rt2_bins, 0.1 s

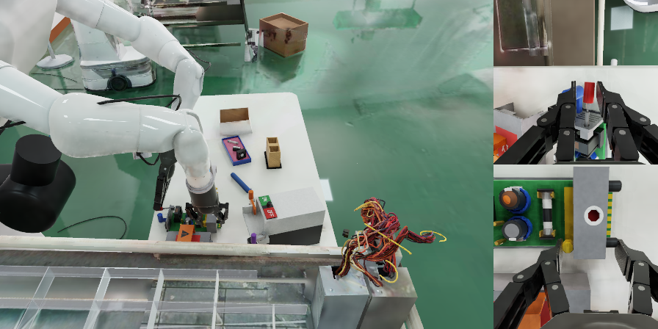R 463 -84 37, 2 26 -97, 100 3 3, 54. L 284 -26 43, -24 -53 -82, -3 84 -54, 21. Camera 623 -801 876, -5 77 -64, 100 6 -1

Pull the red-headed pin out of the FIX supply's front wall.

0 128 128 128 128 128 128 149 128 128 128 128 128 128 194
